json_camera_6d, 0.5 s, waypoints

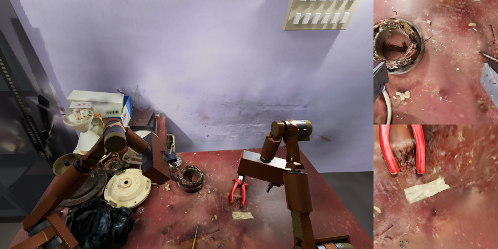R 266 236 688, 1 79 61, 94 21 -28, 84. L -44 173 651, 55 59 59, 18 61 -77, 59. Base. Head 0 38. Camera 747, 0 -79 -61
{"right": {"position": [0.266, 0.236, 0.688], "rotation": [0.349, -0.577, 0.739, 0.937, 0.207, -0.281], "gripper": 0.084}, "left": {"position": [-0.044, 0.173, 0.651], "rotation": [0.817, -0.531, -0.226, 0.180, 0.607, -0.774], "gripper": 0.059}, "base": [0.000, 0.000, 0.000], "head": [0.000, 0.663]}

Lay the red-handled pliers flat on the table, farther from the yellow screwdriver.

{"right": {"position": [0.265, 0.235, 0.689], "rotation": [0.349, -0.585, 0.732, 0.937, 0.210, -0.278], "gripper": 0.084}, "left": {"position": [-0.044, 0.172, 0.651], "rotation": [0.817, -0.532, -0.224, 0.186, 0.611, -0.769], "gripper": 0.059}, "base": [0.024, 0.004, 0.000], "head": [0.000, 0.663]}
